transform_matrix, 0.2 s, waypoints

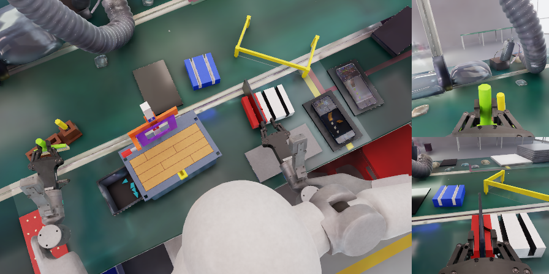R 300 -273 100, 99 -7 -16, -8 -100 -1, 25. L 504 365 159, 98 -19 4, -18 -98 -8, 17. Camera 90 43 1037, 26 -12 -96, -42 -91 0
right matrix: 0.155 -0.076 0.985 0.300 -0.017 -0.997 -0.074 -0.273 0.988 -0.006 -0.155 0.100; gripper: 0.025
left matrix: -0.058 -0.183 0.981 0.504 -0.071 -0.980 -0.187 0.365 0.996 -0.081 0.044 0.159; gripper: 0.017

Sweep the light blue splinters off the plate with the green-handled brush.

right matrix: 0.155 -0.076 0.985 0.300 -0.018 -0.997 -0.074 -0.273 0.988 -0.007 -0.156 0.099; gripper: 0.026
left matrix: -0.027 0.216 0.976 0.552 -0.013 -0.976 0.216 0.414 1.000 -0.007 0.029 0.129; gripper: 0.000
